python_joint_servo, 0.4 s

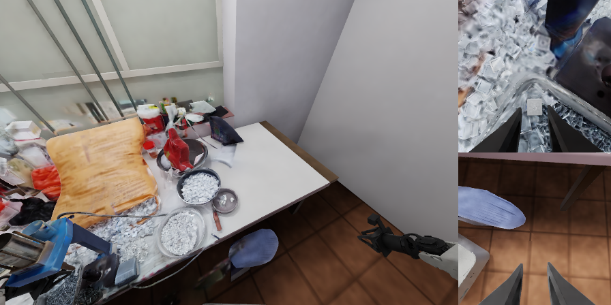R joints 13 -92 38 98 -67 -5 12, 400 -533 110, 47 27 -84, 50 -86 1, 30. L joints -24 33 46 -69 -18 5 74, 252 754 54, 44 -23 -87, -45 -89 1, 31. Torso joints -304. Base. Camera 159 58 833, 74 2 -67, 2 -100 -1
right.servo_j([0.221, -1.606, 0.662, 1.715, -1.163, -0.087, 0.206])
right.gripper.move(0.030)
left.servo_j([-0.416, 0.579, 0.802, -1.211, -0.312, 0.090, 1.294])
left.gripper.move(0.031)
torso.move(-0.304)
base.move(0.000, 0.000, 0.000)

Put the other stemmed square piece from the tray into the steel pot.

left.servo_j([-0.411, 0.579, 0.798, -1.199, -0.312, 0.080, 1.289])
left.gripper.move(0.032)
